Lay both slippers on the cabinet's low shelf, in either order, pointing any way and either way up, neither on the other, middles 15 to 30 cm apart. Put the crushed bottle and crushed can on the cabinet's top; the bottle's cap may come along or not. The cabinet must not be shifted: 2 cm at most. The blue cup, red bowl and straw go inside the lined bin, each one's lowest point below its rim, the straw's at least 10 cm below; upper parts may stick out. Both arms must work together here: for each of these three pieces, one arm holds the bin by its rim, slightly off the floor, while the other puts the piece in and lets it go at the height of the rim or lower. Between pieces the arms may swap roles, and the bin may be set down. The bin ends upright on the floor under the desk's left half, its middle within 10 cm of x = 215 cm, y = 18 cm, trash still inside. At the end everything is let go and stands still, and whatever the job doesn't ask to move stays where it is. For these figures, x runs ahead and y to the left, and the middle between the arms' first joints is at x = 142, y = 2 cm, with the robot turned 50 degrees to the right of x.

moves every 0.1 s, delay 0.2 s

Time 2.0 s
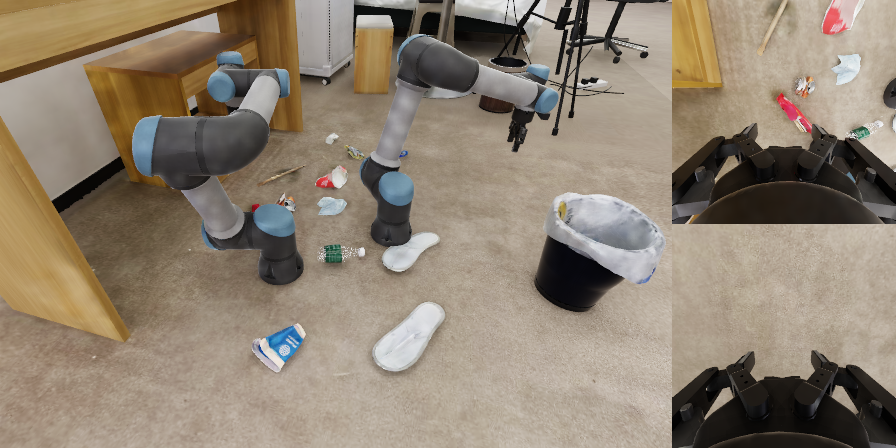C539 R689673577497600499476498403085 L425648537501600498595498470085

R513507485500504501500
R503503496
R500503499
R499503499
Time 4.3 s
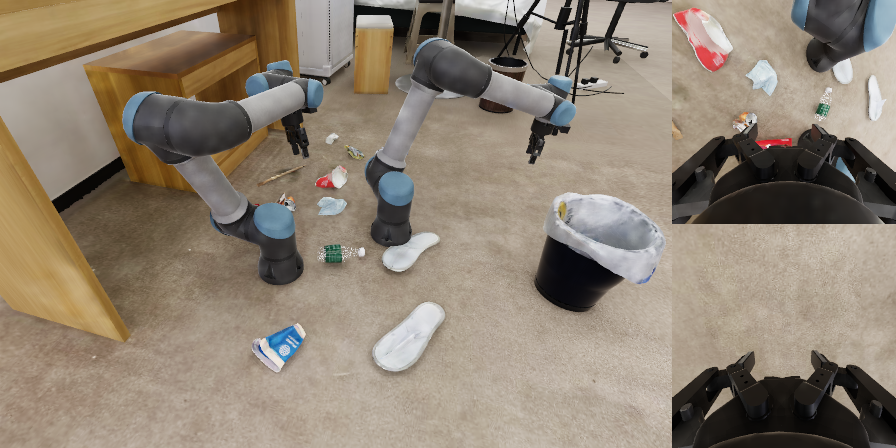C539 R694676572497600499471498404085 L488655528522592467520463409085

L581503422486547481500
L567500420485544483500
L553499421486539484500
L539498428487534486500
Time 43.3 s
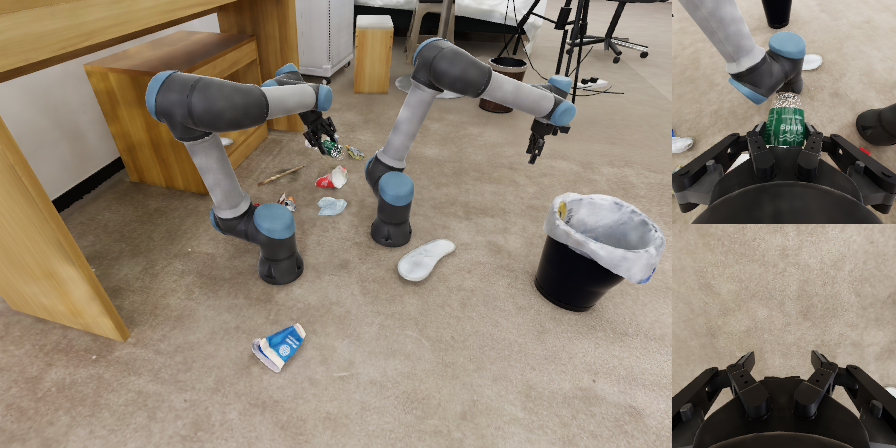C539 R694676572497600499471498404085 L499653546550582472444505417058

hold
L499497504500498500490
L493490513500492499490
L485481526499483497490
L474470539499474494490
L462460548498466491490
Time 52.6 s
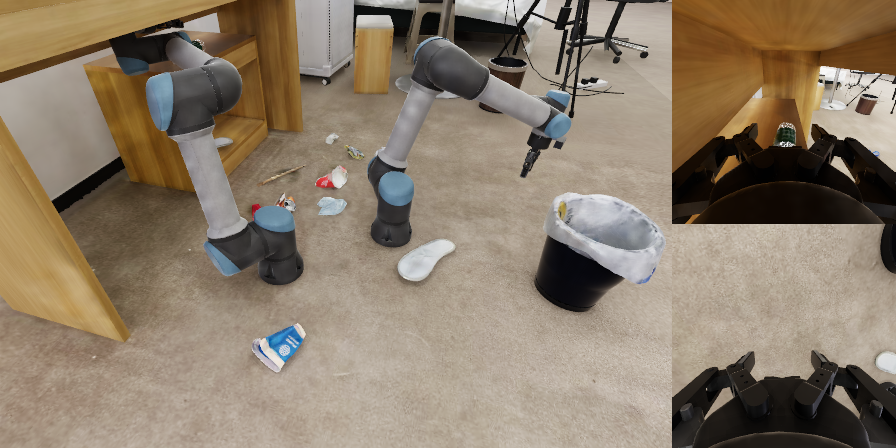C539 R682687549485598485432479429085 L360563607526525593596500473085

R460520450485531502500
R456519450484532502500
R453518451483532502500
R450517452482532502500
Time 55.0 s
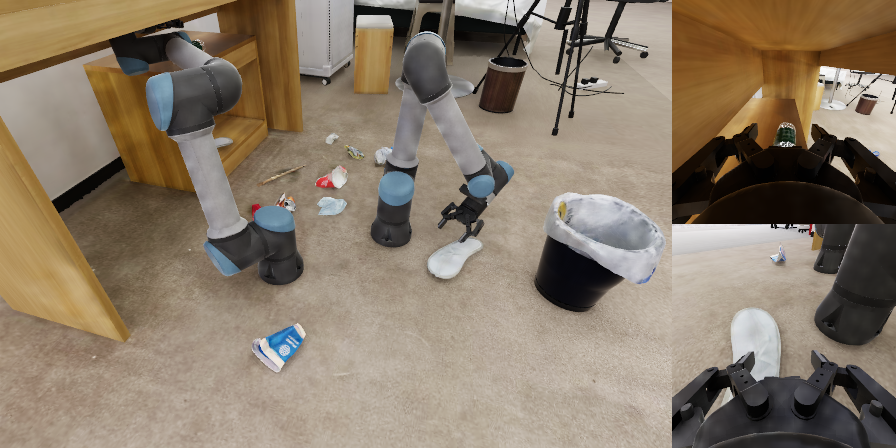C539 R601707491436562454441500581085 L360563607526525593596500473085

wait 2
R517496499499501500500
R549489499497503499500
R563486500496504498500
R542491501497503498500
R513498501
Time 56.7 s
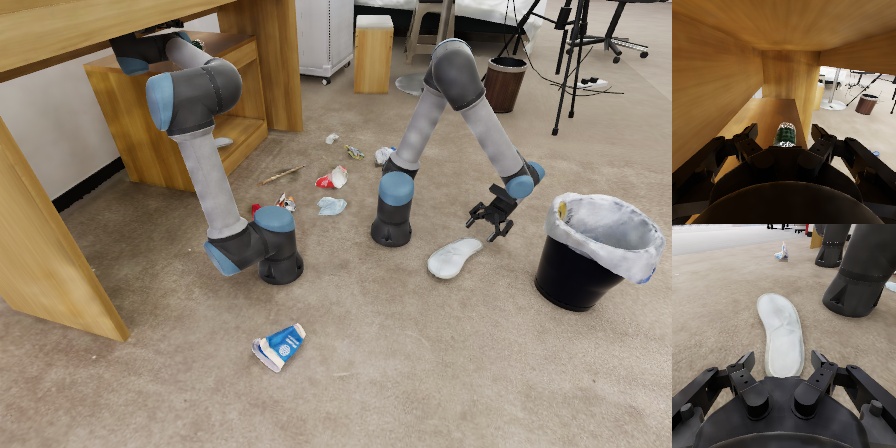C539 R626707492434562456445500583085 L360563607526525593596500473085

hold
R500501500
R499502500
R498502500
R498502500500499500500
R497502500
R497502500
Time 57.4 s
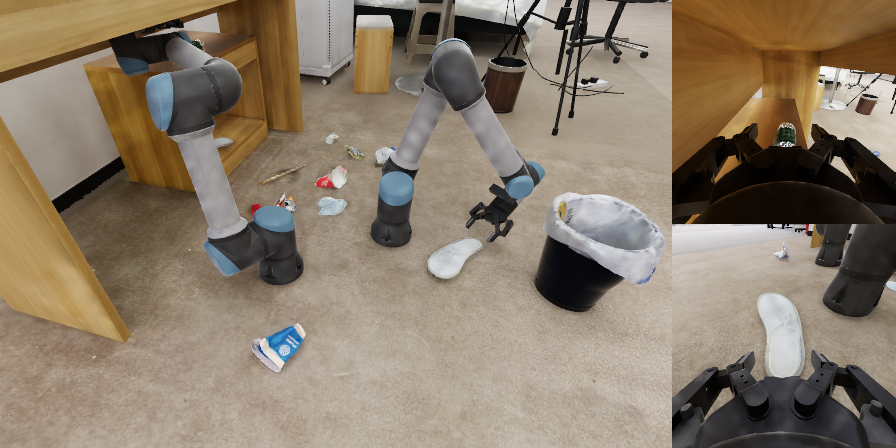C539 R626707492435562456444500583085 L360563607526525593596500473085

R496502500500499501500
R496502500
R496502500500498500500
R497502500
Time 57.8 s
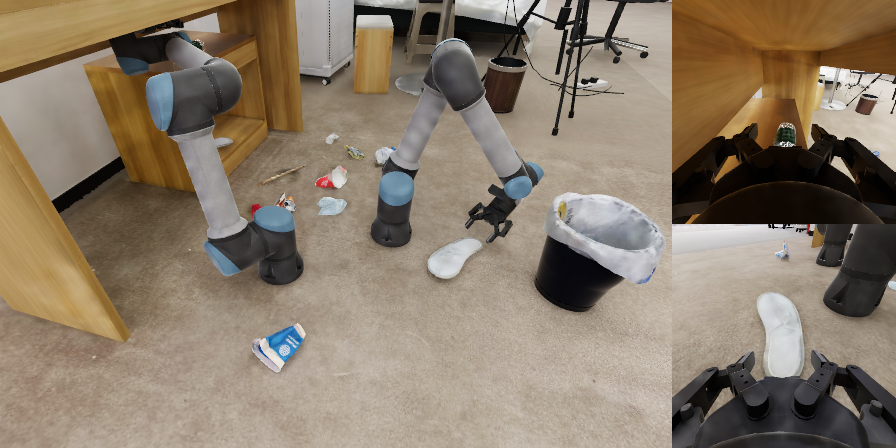C539 R625708492435562456444500583085 L360563607526525593596500473085

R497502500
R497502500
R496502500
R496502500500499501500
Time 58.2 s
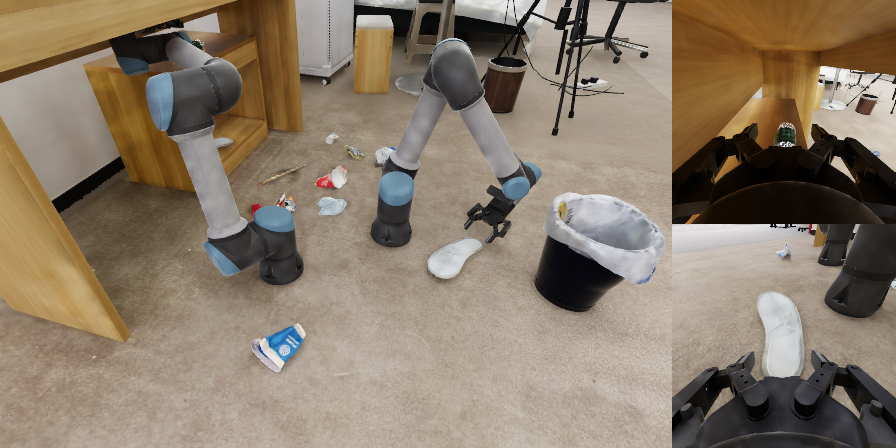C539 R624709492436562455443500582085 L360563607526525593596500473085

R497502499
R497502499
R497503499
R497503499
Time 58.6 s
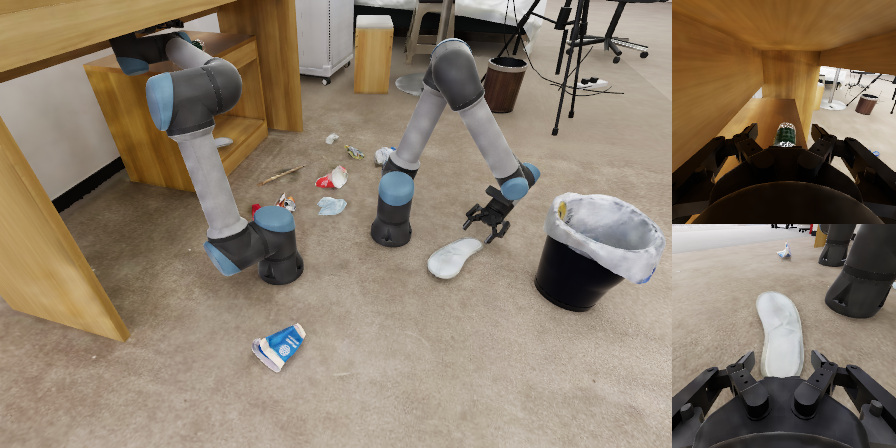C539 R624709492436562454442500581085 L360563607526525593596500473085

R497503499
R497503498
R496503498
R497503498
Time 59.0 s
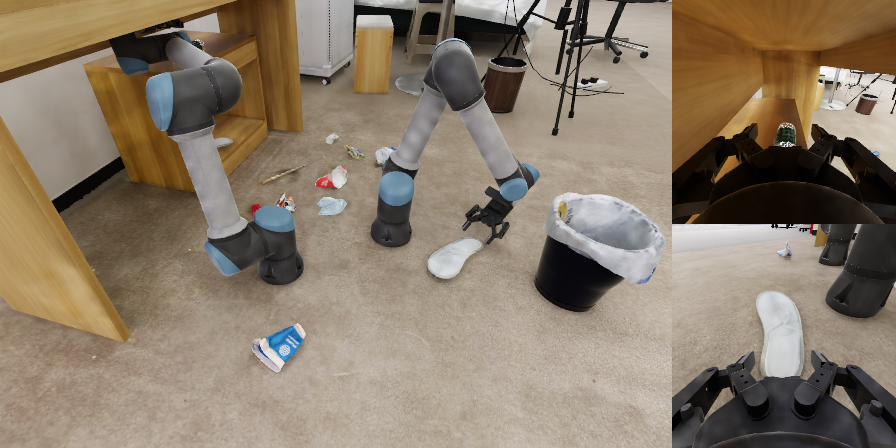C539 R623710492436562454442500581085 L360563607526525593596500473085

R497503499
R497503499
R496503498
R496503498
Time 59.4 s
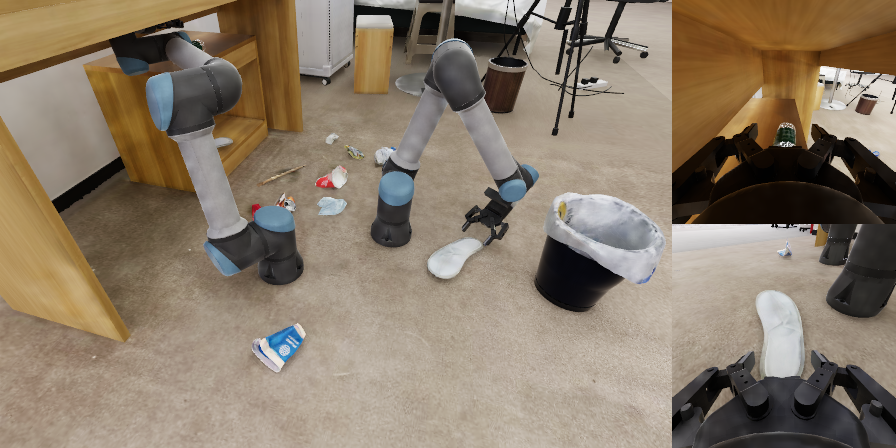C539 R623711492436562454442500581085 L360563607526525593596500473085

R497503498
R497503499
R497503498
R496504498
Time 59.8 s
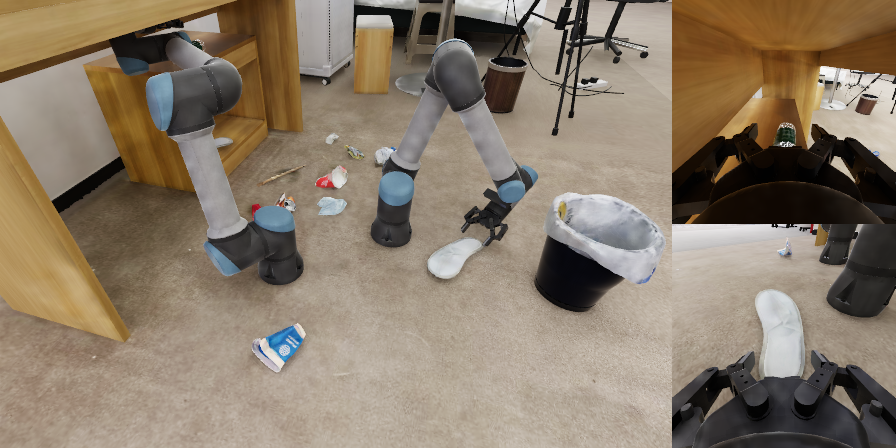C539 R623712491436562454442500581085 L360563607526525593596500473085

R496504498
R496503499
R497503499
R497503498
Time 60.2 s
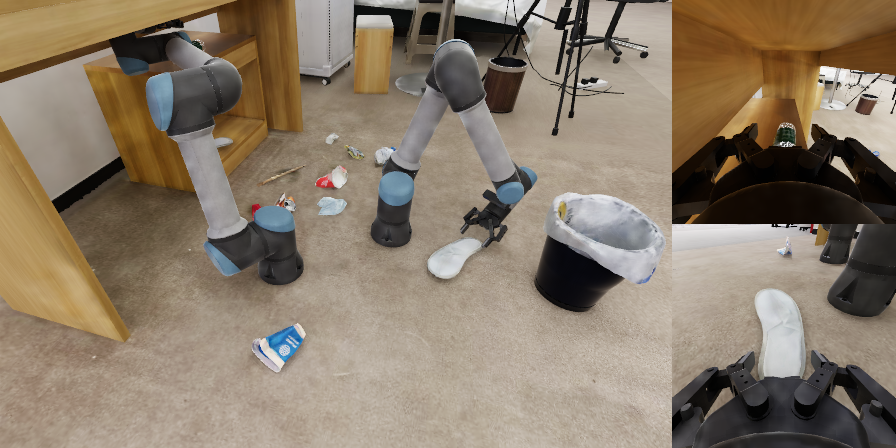C539 R622713491436562454442500581085 L360563607526525593596500473085

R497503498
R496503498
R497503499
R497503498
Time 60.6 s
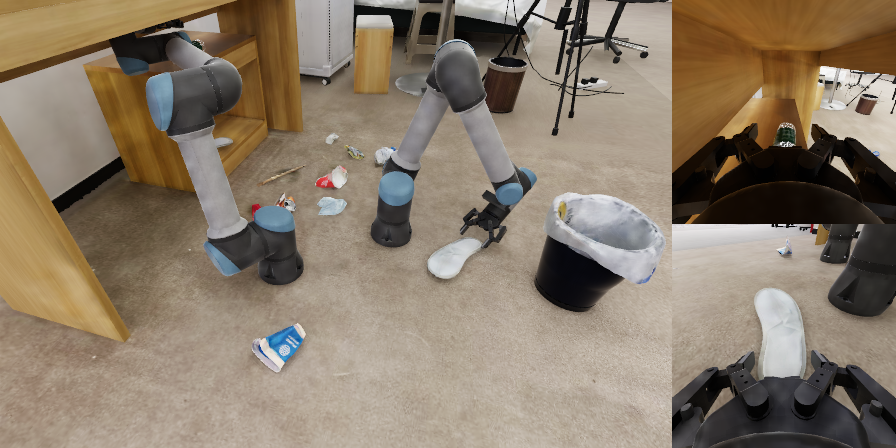C539 R621713490436562454442500581085 L360563607526525593596500473085

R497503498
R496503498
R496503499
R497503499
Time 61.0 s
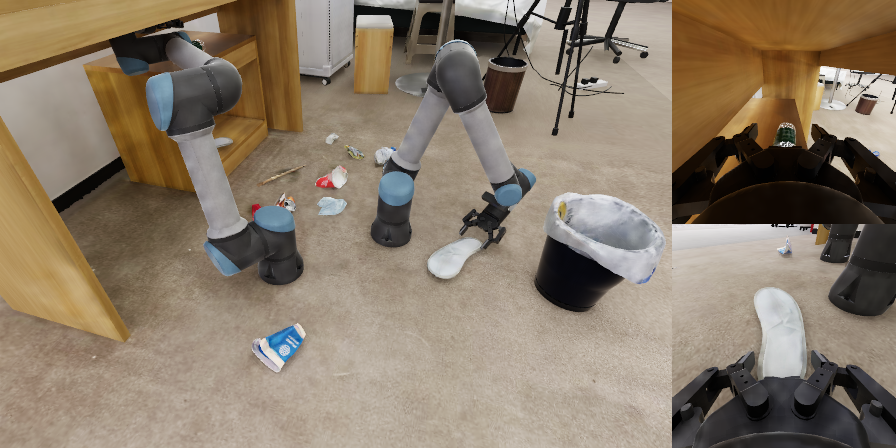C539 R621714490436562454442500581085 L360563607526525593596500473085

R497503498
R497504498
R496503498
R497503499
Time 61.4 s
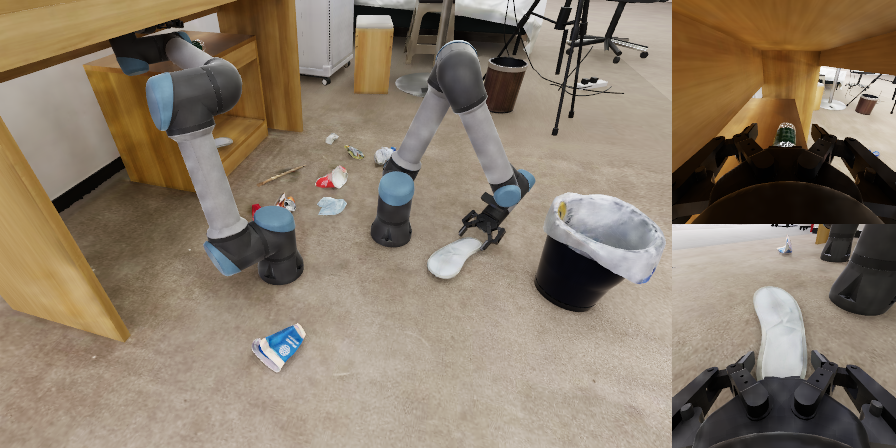C539 R621715490436562454442500581085 L360563607526525593596500473085

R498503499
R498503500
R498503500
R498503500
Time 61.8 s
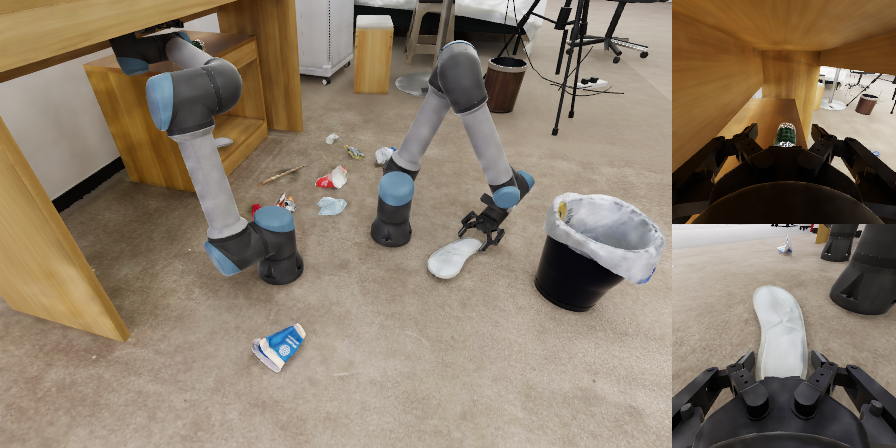C539 R620716490436562454442500581085 L360563607526525593596500473085

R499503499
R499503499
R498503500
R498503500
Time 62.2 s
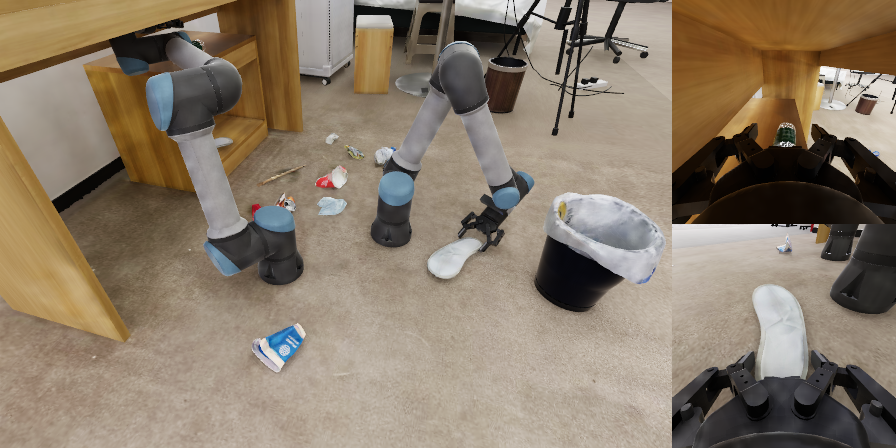C539 R620717489436562454442500581085 L360563607526525593596500473085

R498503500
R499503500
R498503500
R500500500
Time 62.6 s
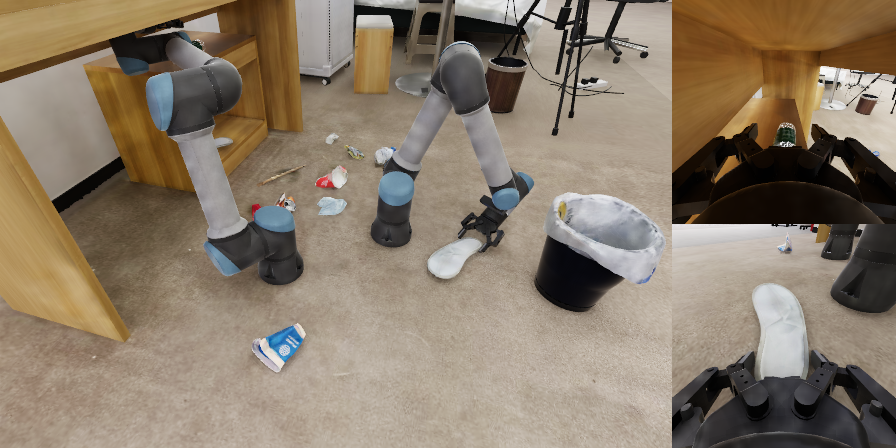C539 R620717489436562454442500581085 L360563607526525593596500473085

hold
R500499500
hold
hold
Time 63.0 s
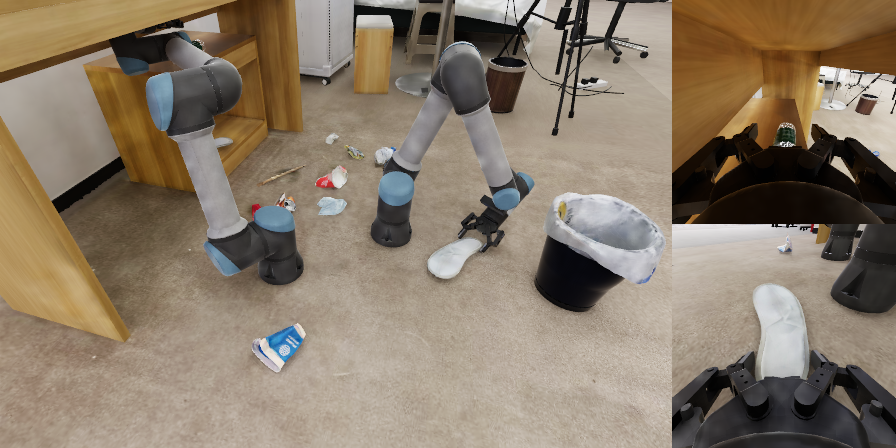C539 R620717489436561454442500581085 L360563607526525593596500473085

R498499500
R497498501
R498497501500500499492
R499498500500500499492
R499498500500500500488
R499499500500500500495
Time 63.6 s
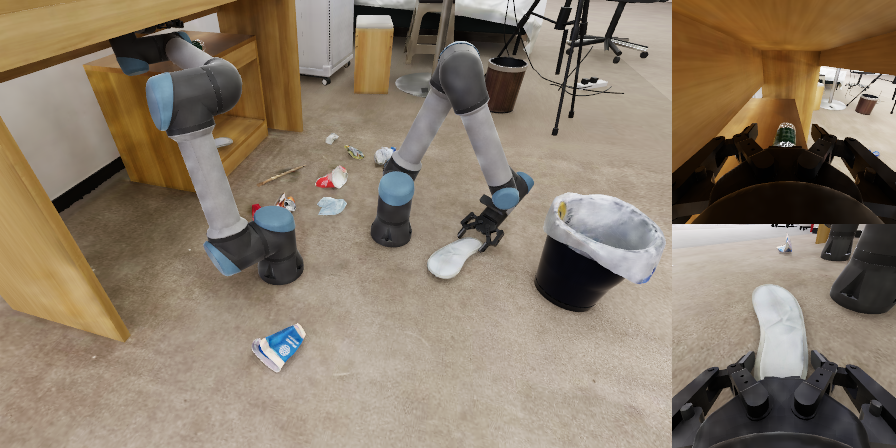C539 R620716489436562454442500581077 L360563607526525593596500473085

R499498500500500500491
hold
R499499500500500500492
hold
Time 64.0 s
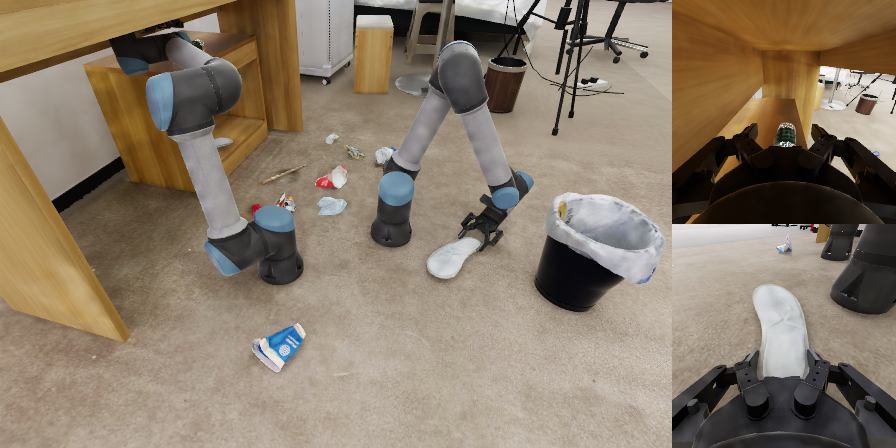C539 R620716490436562454442500581068 L360563607526525593596500473085

hold
hold
hold
hold
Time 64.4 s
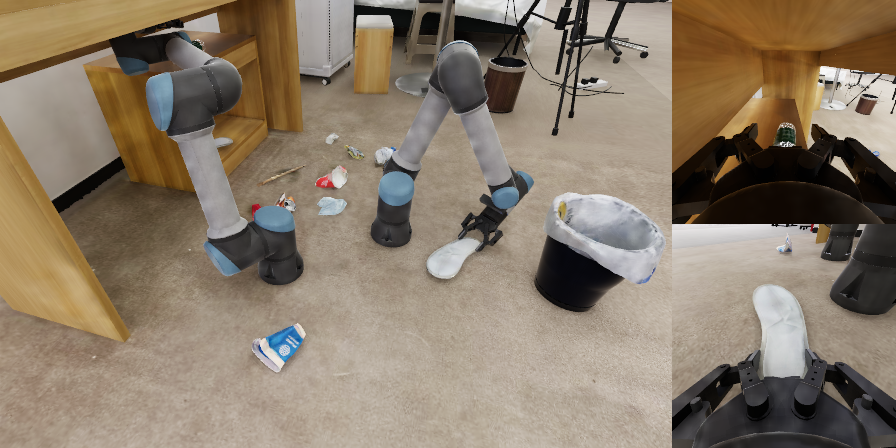C539 R620716490436562454442500581066 L360563607526525593596500473085

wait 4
R500500500500500500460
R500500500500500500460
R500500500500500500460
hold
hold
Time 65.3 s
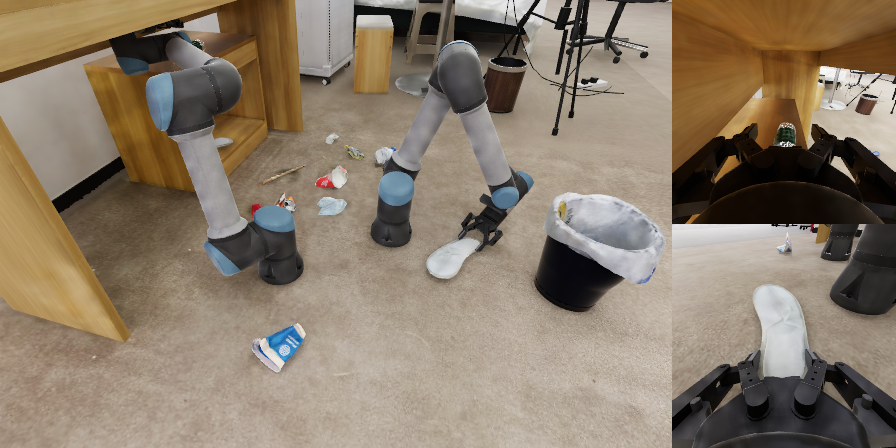C539 R620716490436562454442500581066 L360563607526525593596500473085

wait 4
R500482500
R500464500
R501451500
R502451500
R502469500
R502486500
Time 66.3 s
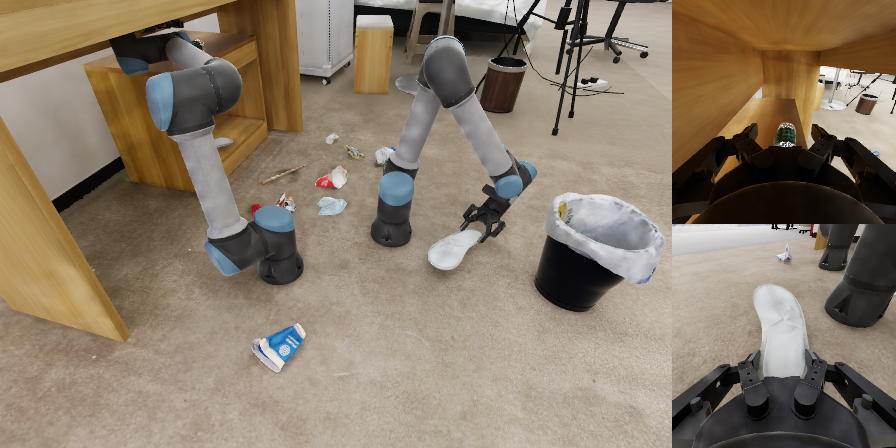C539 R619702490436562454442500581066 L360563607526525593596500473085

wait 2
R503498503501498500490
R506495514504494500490
R511490529509489500490
R516484547515483500490
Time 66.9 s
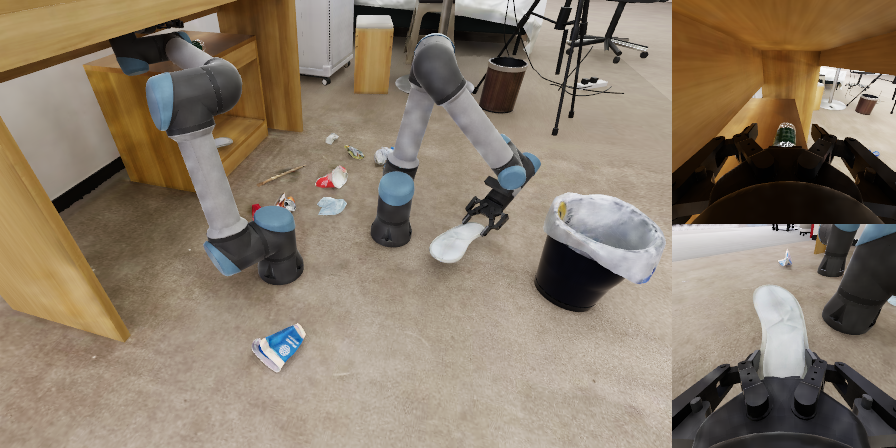C539 R620698491437562454440499580066 L360563607526525593596500473085

R517478563519476501490
R513472578523470502490
R505467590526465503490
R494461599528461504490
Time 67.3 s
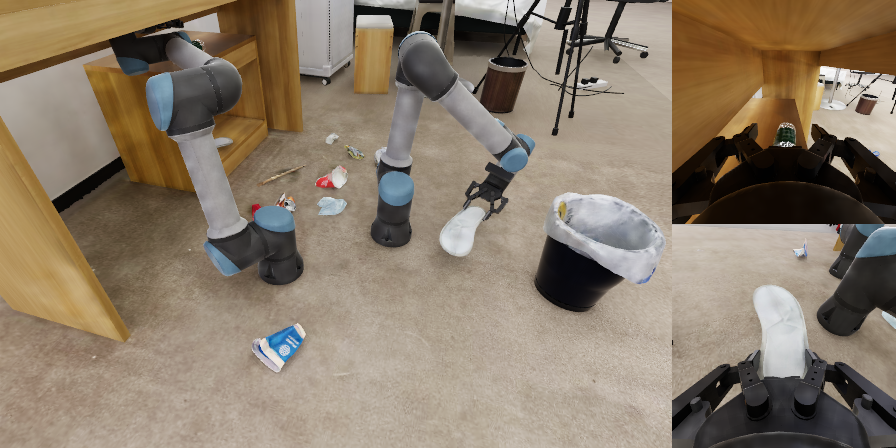C539 R625691511449572453421482559066 L360563607526525593596500473085

R480456605529457505490
R464452606530454506490
R449449603530452507490
R436447595529452508490
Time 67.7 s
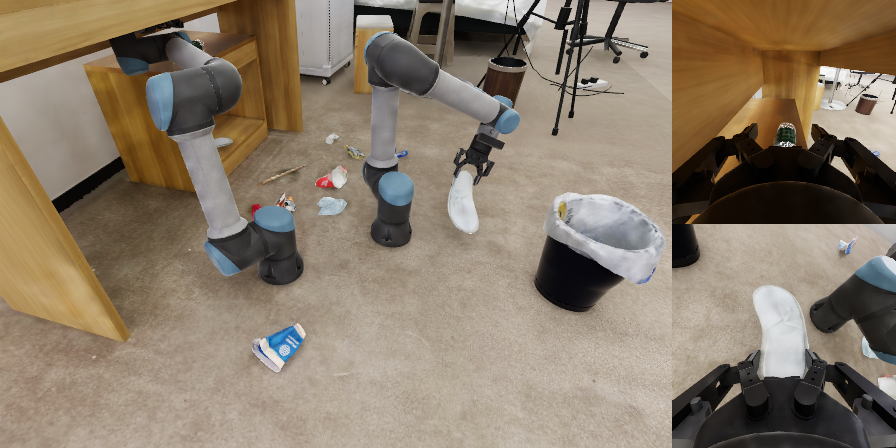C539 R616674553468587461407463493066 L360563607526525593596500473085

R425446583527452508490
R419447569525454508490
R418450554523457508490
R423454540520462507490
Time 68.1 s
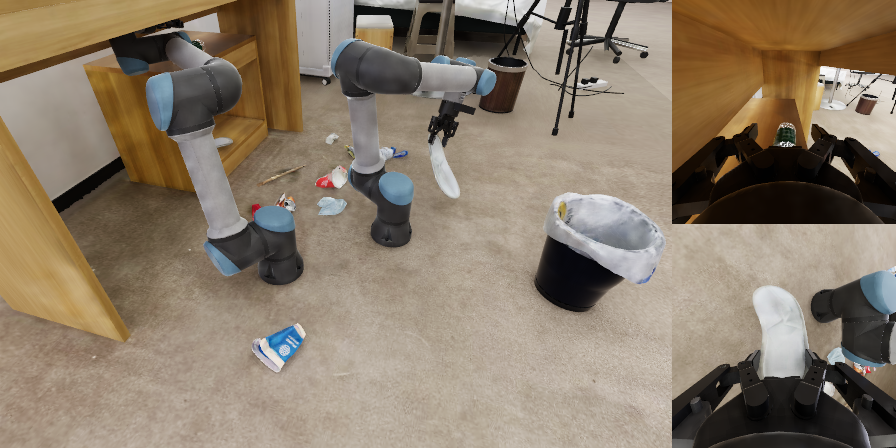C539 R593657579477594474429466438066 L360563607526525593596500473085

R433462527516468506490
R447470517512476505490
R467482509508485503490
R485491504504493501490
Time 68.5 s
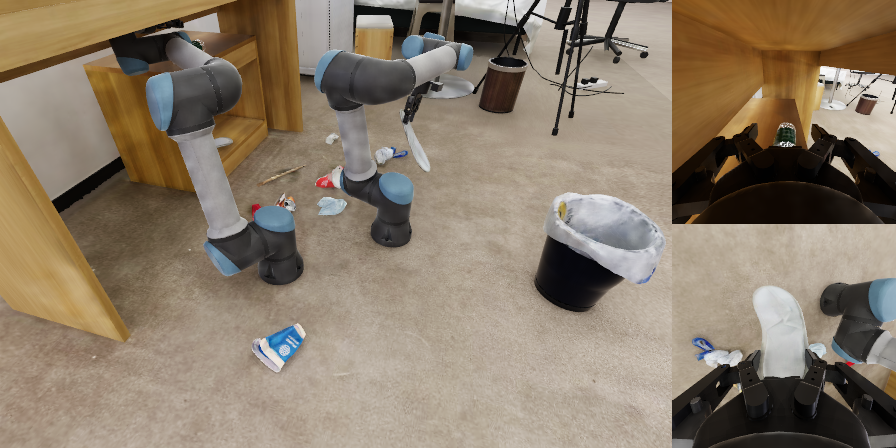C539 R568643590477596485465478409066 L360563607526525593596500473085

R496497501
hold
hold
hold
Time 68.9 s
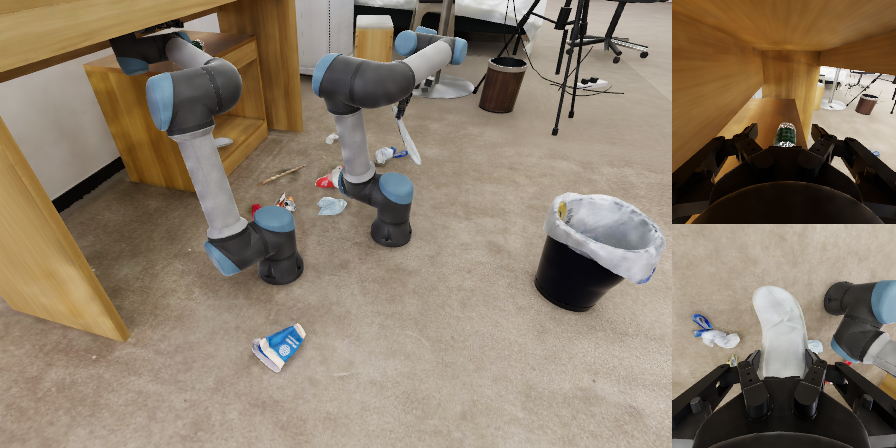C539 R564641591477597487471481406066 L360563607526525593596500473085

R498500505501498500490
R494503518505491501490
R486506538510482501490
R474510558516471502490
R459512573520463502490
R442514581523455502490
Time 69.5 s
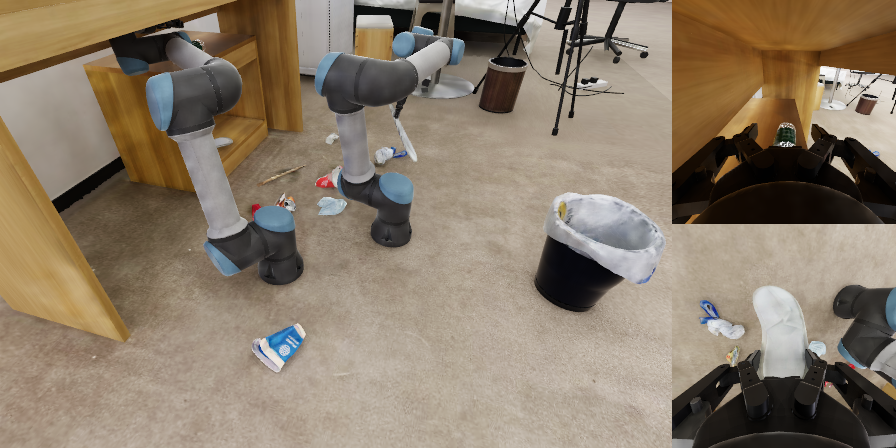C539 R559643602478597493489491401066 L360563607526525593596500473085

R424514585526450502490
R405515582528447503490
R389515574529445503490
R377515560529445503490
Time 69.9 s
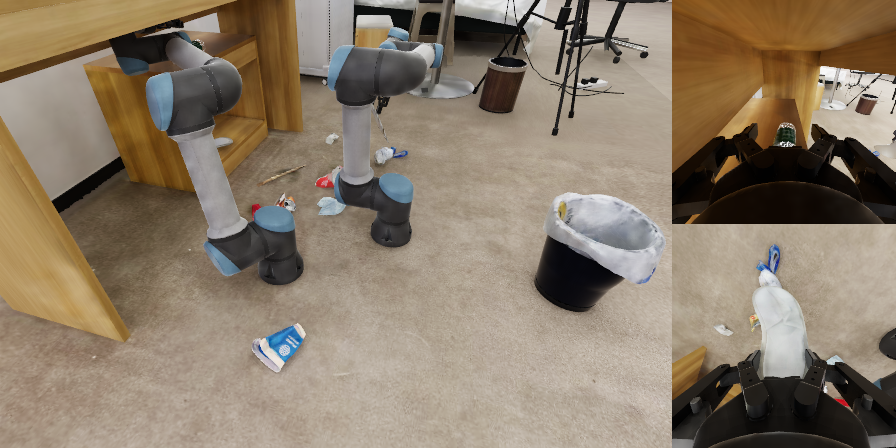C539 R534647632474596510547522415066 L360563607526525593596500473085

R371514544529446503490
R372513527527450504490
R380512513525456504490
R398510502521464504490
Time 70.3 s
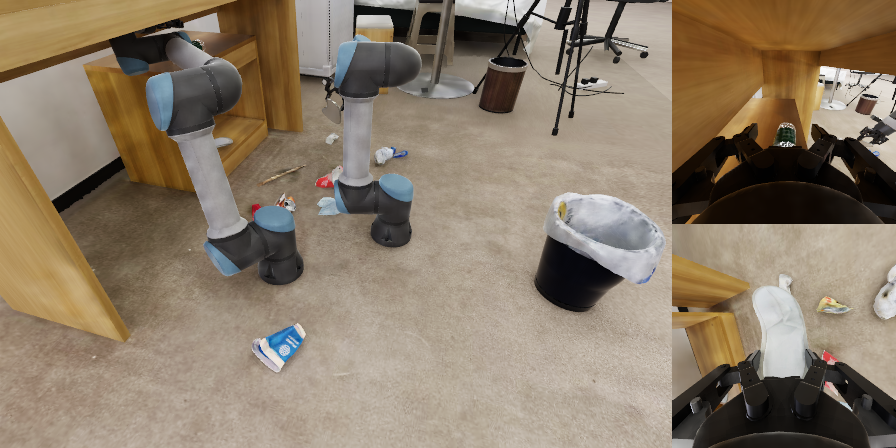C539 R483653649456587522586548483066 L360563607526525593596500473085

R421509496516472503490
R451506495510483502490
R478504498504492501490
R495502500
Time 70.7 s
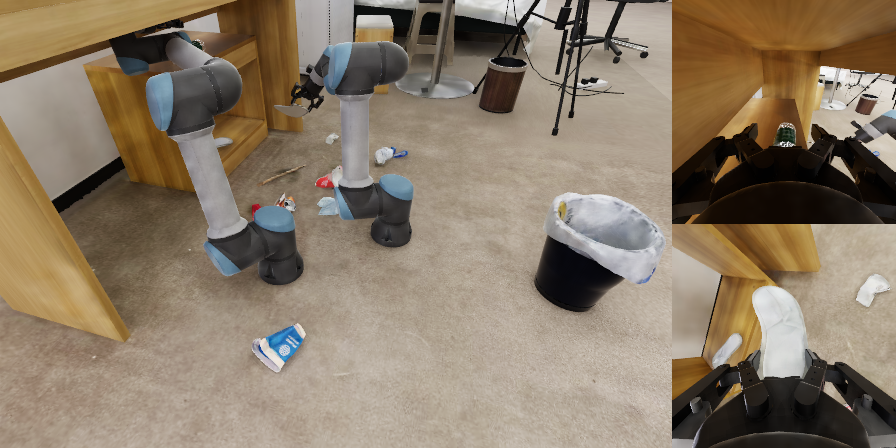C539 R457655648446581522584550519066 L360563607526525593596500473085

R499502500
R500502500
R500502501
R500502501
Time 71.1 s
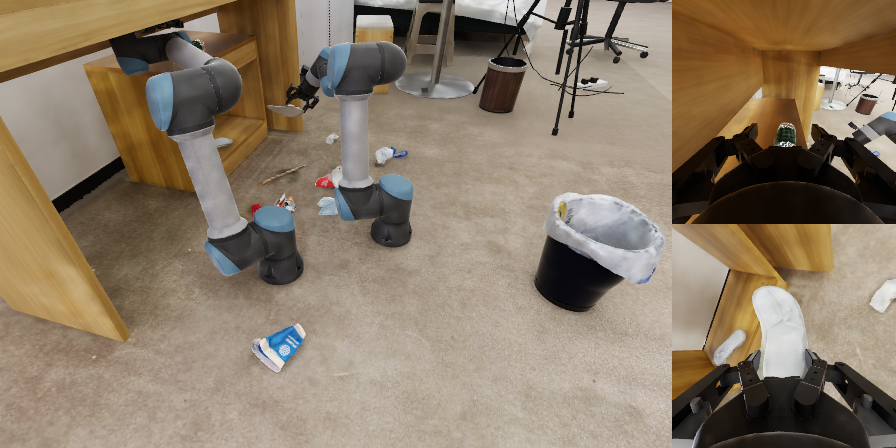C539 R456655648445581522583551521066 L360563607526525593596500473085

R500502501
R500502500
R500502500
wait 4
R495502505502498500490
R480503517506493500490
R457505534513484500490
R433510547519476499490
R413518553524471499490
R398527550527468500490
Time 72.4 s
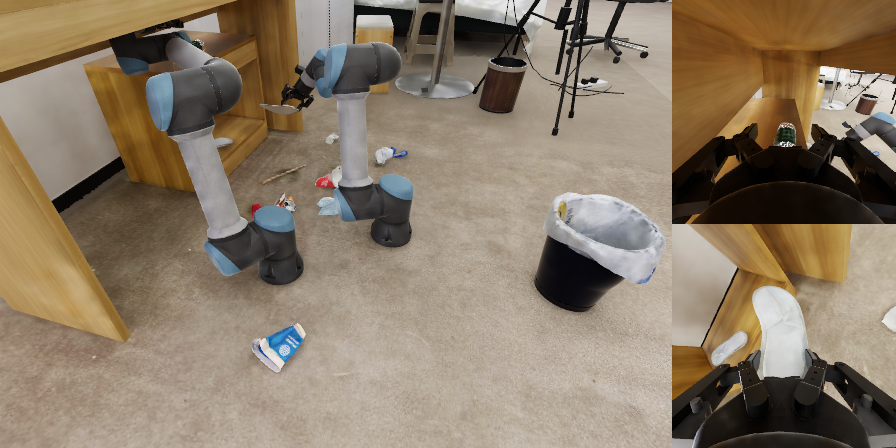C539 R443657658442578523578546541066 L360563607526525593596500473085

R389536542529467501490
R388544529530467501490
R394548515528470501490
R408547503525474501490
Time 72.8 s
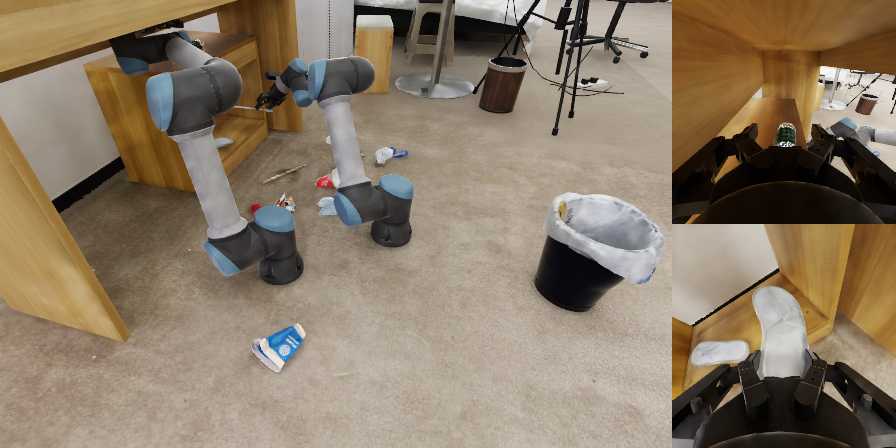C539 R400671674430568523549521585066 L360563607526525593596500473085

R428539496520480501490
R455526495513487501490
R480512497506494500490
R495503499
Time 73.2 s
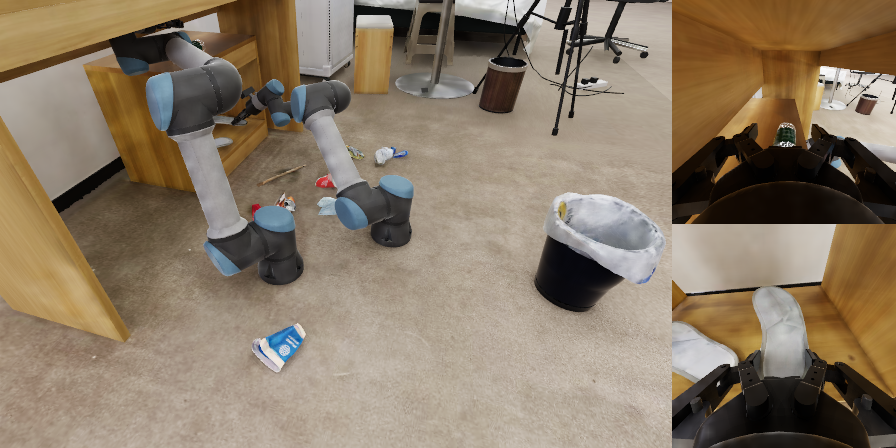C539 R377684674424562521528501596066 L360563607526525593596500473085

hold
hold
hold
hold
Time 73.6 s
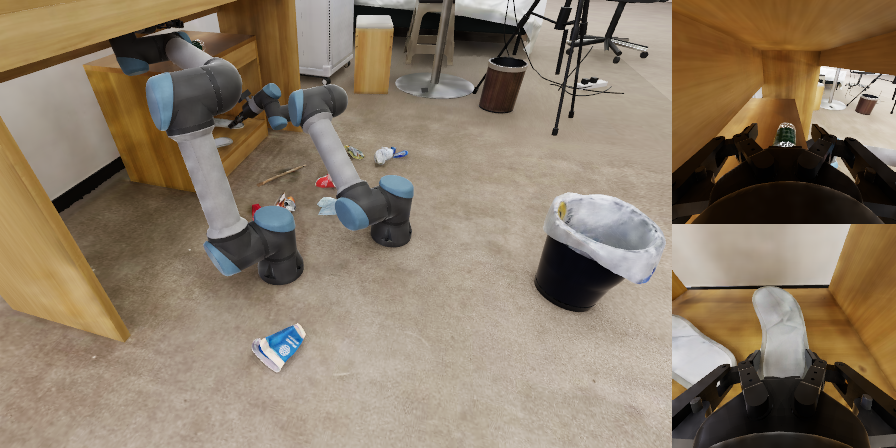C539 R376685673424562521527500596066 L360563607526525593596500473085

R499507500
R499520500
R499526500
R500519500
R501508499
R501503499
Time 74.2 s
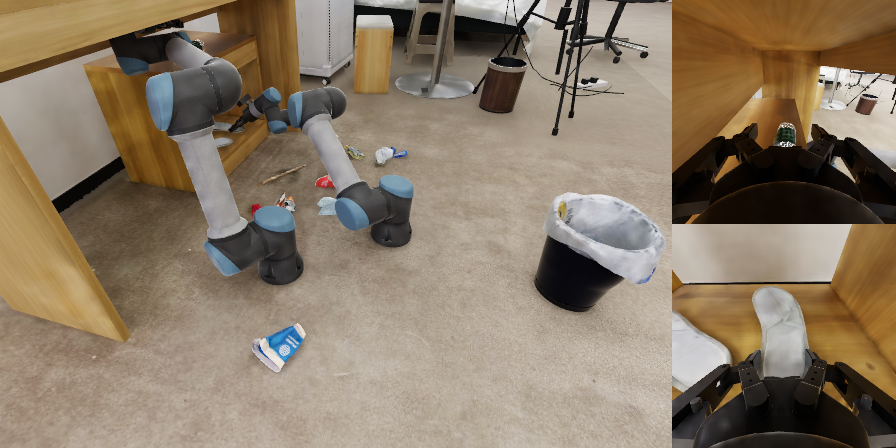C539 R376690674424561521527499596066 L360563607526525593596500473085

R501503499
hold
R500501500500500500519
R500501500500500500519
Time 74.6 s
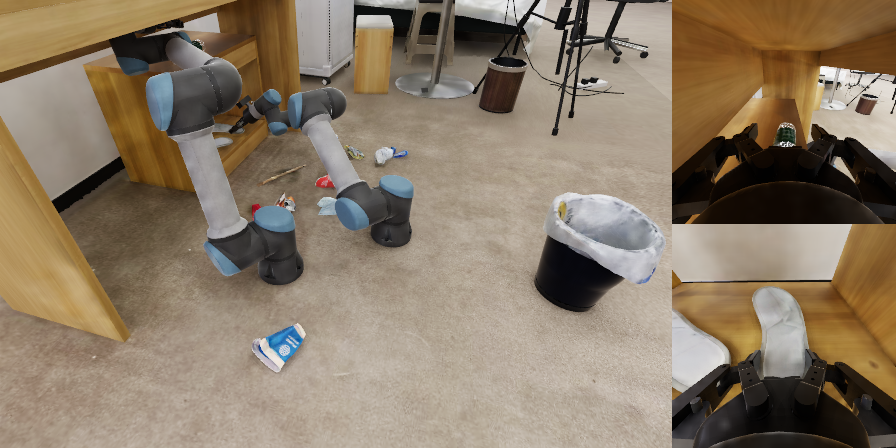C539 R376691673424562521527500596066 L360563607526525593596500473085

R500501500500500500519
R500501500500500500513
hold
hold
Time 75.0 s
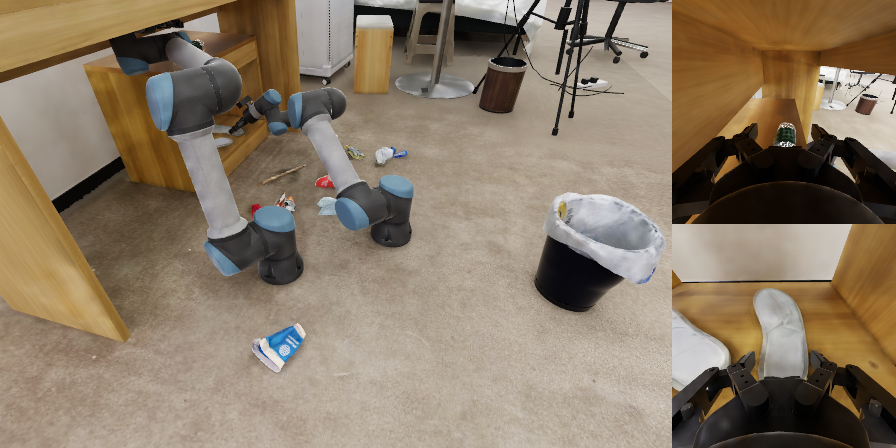C539 R376691673424561521527500596085 L360563607526525593596500473085

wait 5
R510488497
R520476494
R527465492
R528462494
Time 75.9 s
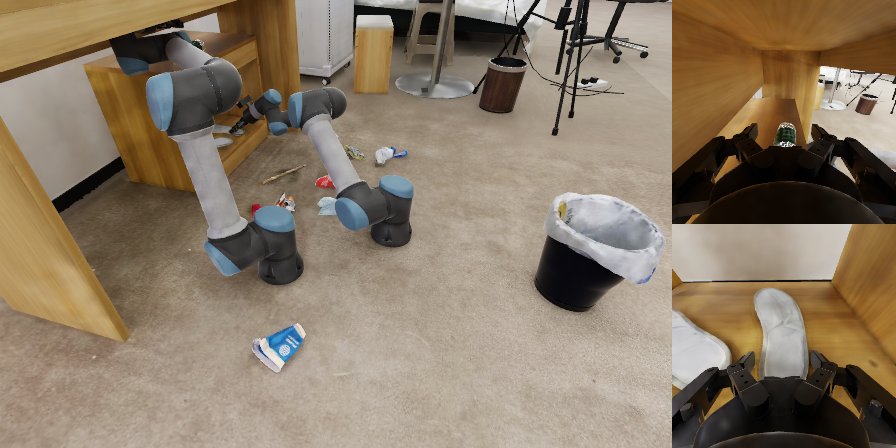C539 R378689672424562521526500596085 L360563607526525593596500473085

R518472497
R509484500
R502494501
R502495501
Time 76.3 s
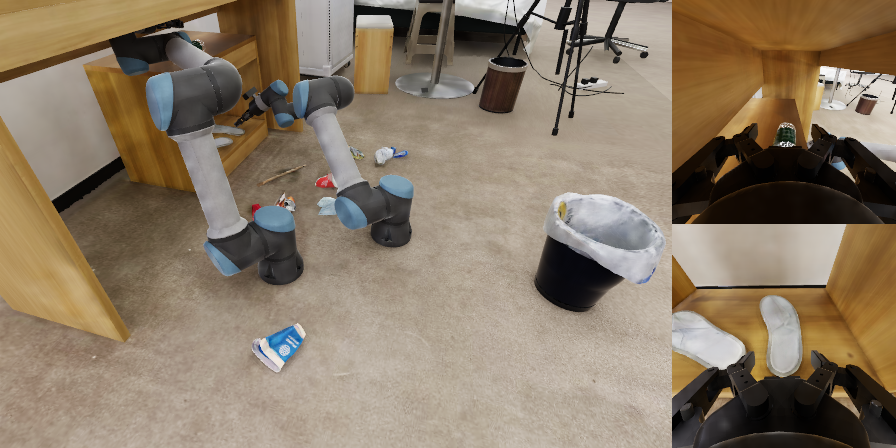C539 R385680670424562521526500596085 L360563607526525593596500473085

R502494501
R502494501
R502494501
R502494502
R501493502
R501493502
R502494501
R502494501
R502494501
R501493502
R501493502
R501494502
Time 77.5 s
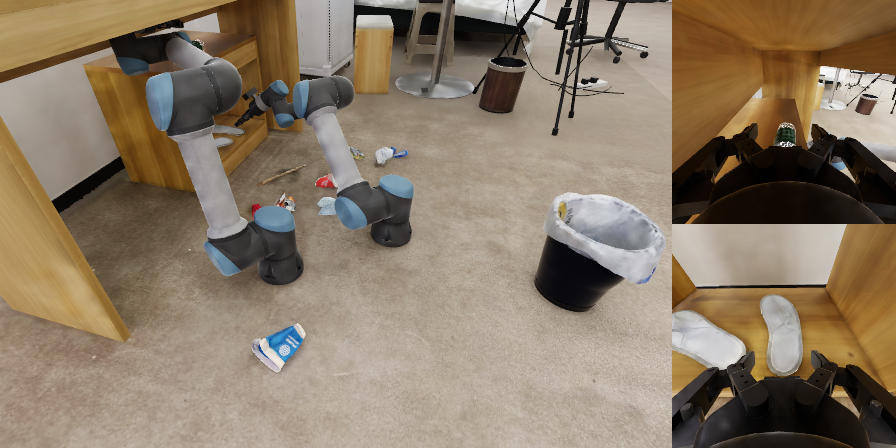C539 R385680670424562521526500596085 L360563607526525593596500473085

R501495501
R501495501
R501495501
R501495501
R501495501
R501496501
R501498501
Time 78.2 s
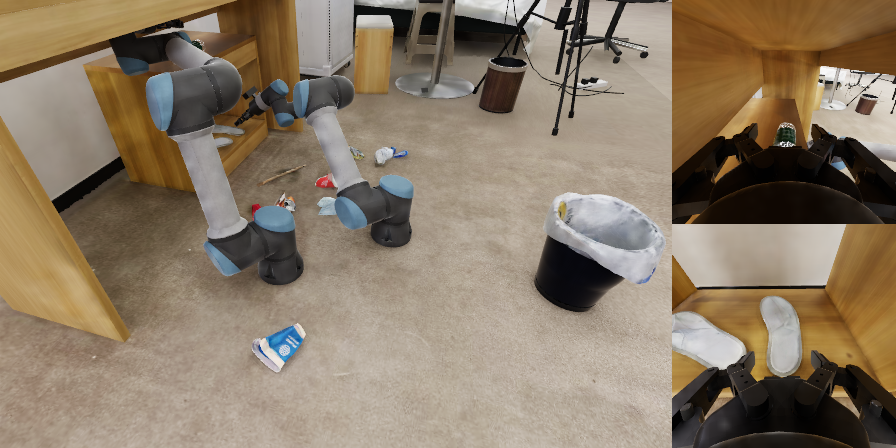C539 R385679670424562521526500596085 L360563607526525593596500473085

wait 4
R501499499
R506499494499499499500
R512499487
R520499479499498497500
